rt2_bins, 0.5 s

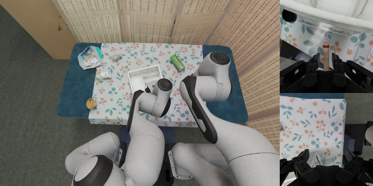R 333 -245 318, 0 -2 -100, -100 -1 0, 85. L 309 -59 165, 5 3 -100, 53 -85 0, 30. Camera 25 30 1059, 37 2 -93, 3 -100 -1

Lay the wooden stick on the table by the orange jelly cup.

0 128 128 128 128 128 128 0 128 128 127 129 128 128 255
